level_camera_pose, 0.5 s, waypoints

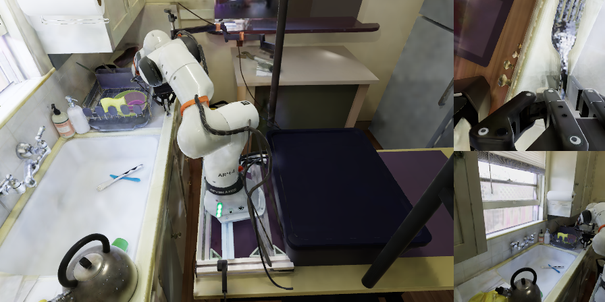R -338 825 1288, 1 100 -4, -93 0 -37, 16. Camera 852, 0 67 75, 100 0 0
R416706572501600496407500463016

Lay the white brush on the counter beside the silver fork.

R418696561502600496405500469025
